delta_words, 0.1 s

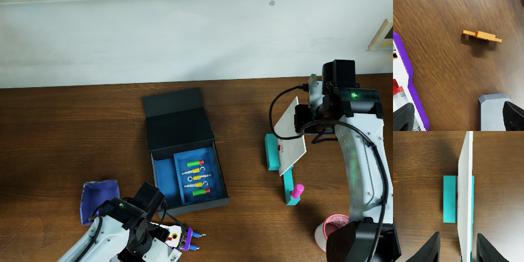R 259 716 398, -8 93 35, 100 9 -1, 30. L -125 861 104, 14 97 -21, -47 -12 -88, 70. Camera 941, -1 88 47, 100 1 0

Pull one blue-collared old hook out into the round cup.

R right 0 open 1 L left 1 up 16 away 34 tipnear 4 ccw 6 tipright 14 open 1
